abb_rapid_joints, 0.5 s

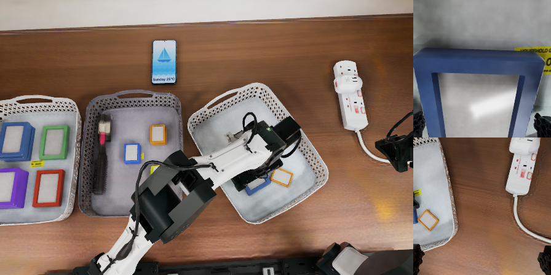R joints -48 77 80 -79 -33 -55, 241 -373 261, 53 23 -82, 24 -96 -11, 88. L joints -55 130 96 -56 0 -82, 251 -97 18, 1 -1 -100, 46 -89 1, 83. Camera 16 28 905, 36 -1 -93, -4 -100 -1
T_ROB_R: MoveAbsJ [-47.9,77.3,80.0,-79.4,-33.1,-55.4], vmax, fine, tool0;
T_ROB_R: g_MoveTo 87.6;
T_ROB_L: MoveAbsJ [-54.8,130.0,96.1,-55.8,0.1,-81.6], vmax, fine, tool0;
T_ROB_L: g_MoveTo 82.8;

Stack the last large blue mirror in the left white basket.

T_ROB_L: MoveAbsJ [-54.9,129.6,96.1,-56.2,0.0,-81.6], vmax, fine, tool0;
T_ROB_L: g_MoveTo 55.7;
